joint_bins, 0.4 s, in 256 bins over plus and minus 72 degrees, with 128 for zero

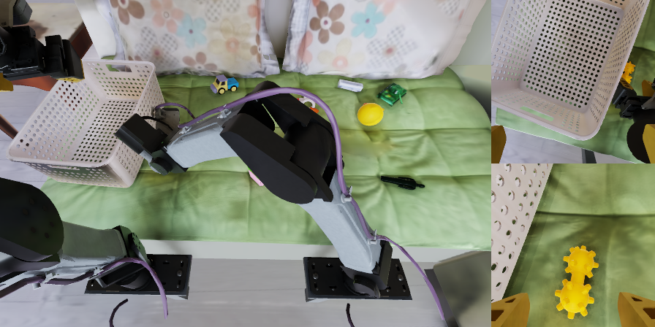R joints 64 130 88 -7 35 46, 328 217 52, 75 22 -62, 16 -97 -16, 57. L joints 28 76 98 -84 5 12, 247 348 319, 45 14 -88, 27 -96 -2, 92. Camera -83 1 570, 55 1 -83, 2 -100 0

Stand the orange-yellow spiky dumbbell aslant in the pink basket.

127 132 129 130 127 128 159 128 128 128 128 128 128 255
